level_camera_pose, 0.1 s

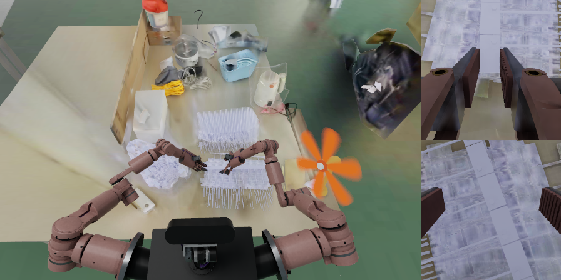R 69 1180 633, -50 86 14, 29 1 96, 80. L -36 1195 632, 62 79 3, 5 0 -100, 18. Camera 1267, 0 82 57, 100 0 0
R517795408450586514529501596080 L491799408562579503505500400018

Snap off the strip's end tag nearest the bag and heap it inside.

R516793409446584507514501599081 L490797408562578504506500400006
